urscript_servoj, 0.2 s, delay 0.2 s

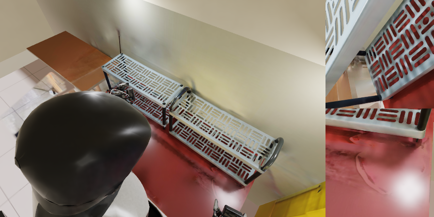R joints -119 -81 123 -125 -62 -34 23, 355 -353 210, 93 23 -29, 24 -97 0, 120. L joints 94 -57 -105 -113 105 -27 -29, 494 451 270, 91 12 -39, -27 -54 -80, 120. Camera 61 -206 1111, 45 39 -80, 65 -76 0
servoj([-2.0790, -1.4120, 2.1490, -2.1794, -1.0765, -0.5980, 0.3965]) # right
rq_move(0) # right
servoj([1.6403, -0.9890, -1.8369, -1.9678, 1.8304, -0.4717, -0.4998]) # left
rq_move(0) # left

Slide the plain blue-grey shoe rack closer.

servoj([1.6378, -0.8967, -1.7688, -1.8471, 2.0238, -0.3269, -0.2924]) # left
